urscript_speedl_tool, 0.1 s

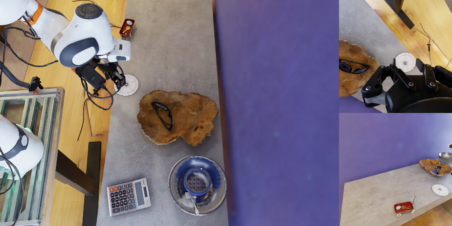R -215 821 552, -1 100 2, -72 -2 69, 61. Camera 937, 0 89 45, 100 0 0

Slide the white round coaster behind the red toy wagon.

speedl(in_tool([-0.004, 0.027, 0.021, 0.00, 0.00, 0.00]), a=5)
rq_move(78)
